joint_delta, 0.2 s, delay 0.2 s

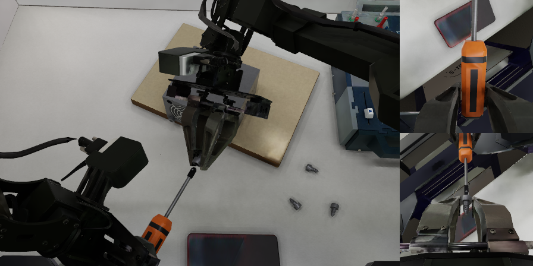R joints 32 27 -1 43 108 -109, 208 10 232, -84 24 -48, 45 80 -39, 13. L joints -55 -38 53 -19 59 -22, 69 86 233, -6 -40 -91, -46 -80 38, 24. Camera 22 -6 677, 44 4 -89, 2 -100 -4

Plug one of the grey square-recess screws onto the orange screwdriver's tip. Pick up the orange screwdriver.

R503494508501492503487 L500500500500500500476
